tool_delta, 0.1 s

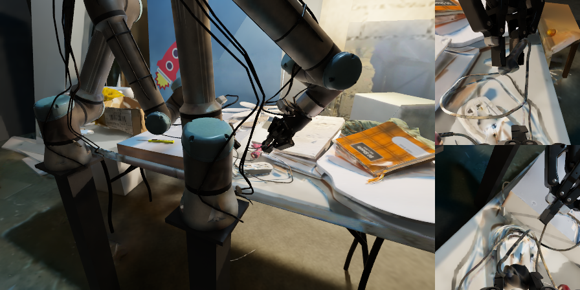R 172 316 731, -54 81 23, -13 -36 93, 28. L 70 329 773, 67 66 -34, -45 0 -89, 0. Camera 437, 0 39 92, 100 0 0

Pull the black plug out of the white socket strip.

R500500499500500500473 L500498499499500502500
